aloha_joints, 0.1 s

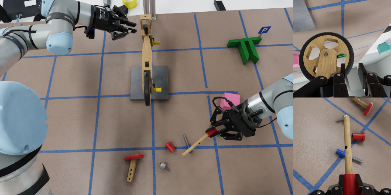R joints 70 -88 132 -106 -60 -160, 352 -217 82, -21 62 -76, 78 57 25, 21. L joints -86 -128 -79 -52 33 -85, 755 62 203, 15 -83 -54, 97 1 24, 25. Camera 179 -17 801, 41 4 -91, -2 -100 -6
[-1.509, -2.239, -1.385, -0.902, 0.574, -1.486, 0.28, 1.215, -1.533, 2.305, -1.859, -1.050, -2.786, 0.25]

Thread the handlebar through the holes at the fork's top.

[-1.509, -2.239, -1.385, -0.902, 0.574, -1.486, 0.28, 1.220, -1.522, 2.276, -1.845, -1.051, -2.764, 0.00]
